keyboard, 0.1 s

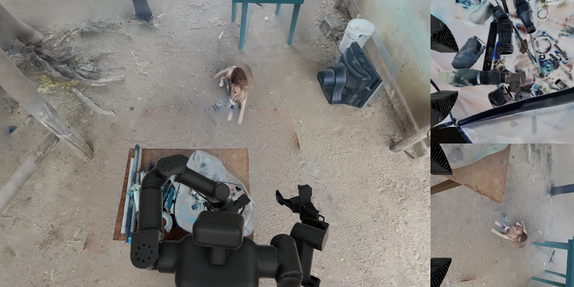R 353 1232 443, -20 58 79, 97 1 23, 105. L 14 1320 288, -17 98 -2, 63 9 -77, 53. Camera 1465, -1 87 50, 100 1 0

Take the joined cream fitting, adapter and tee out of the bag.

L> d1 f5 s3
